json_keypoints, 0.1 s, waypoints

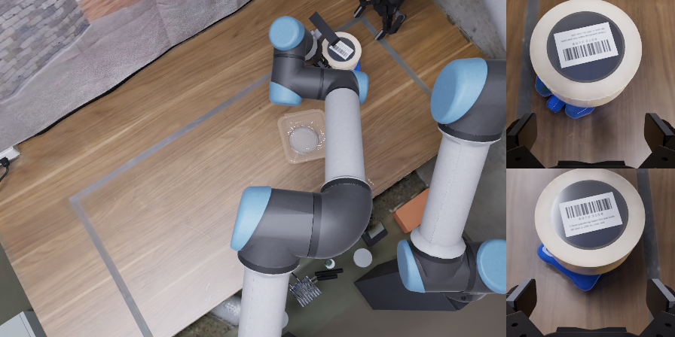R 684 -459 113, 0 50 -87, 100 0 0, 85. L 678 -287 107, -1 -49 -87, -100 1 1, 85. Camera 238 248 1252, 24 -16 -96, -57 -82 0
{"right": {"points": [684.1, -518.3, 216.7, 631.5, -458.3, 112.9, 736.3, -458.8, 112.4]}, "left": {"points": [679.4, -228.1, 211.9, 625.9, -286.3, 107.4, 730.7, -287.0, 106.8]}}

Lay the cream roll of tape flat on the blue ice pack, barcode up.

{"right": {"points": [683.3, -529.7, 240.8, 630.7, -470.1, 136.8, 735.6, -470.2, 136.5]}, "left": {"points": [681.2, -216.3, 237.1, 628.3, -276.3, 133.4, 733.3, -276.0, 132.8]}}
